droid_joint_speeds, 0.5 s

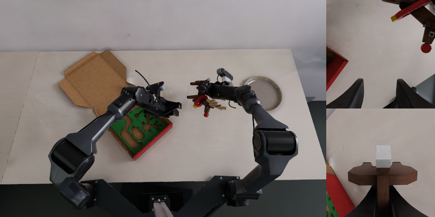R joints -10 108 -62 65 37 -32, 435 -201 109, 47 53 -70, -15 -74 -66, 10. L joints -38 110 -86 -38 56 -14, 293 -53 179, -1 -58 -81, -10 -81 58, 38. Camera 7 -11 956, 37 -1 -93, -2 -100 0

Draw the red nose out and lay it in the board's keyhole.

[0.08, 0.01, 0.04, 0.17, -0.05, -0.10, 1.00, -0.01, 0.23, -0.33, -0.23, 0.12, 0.37, 0.61]
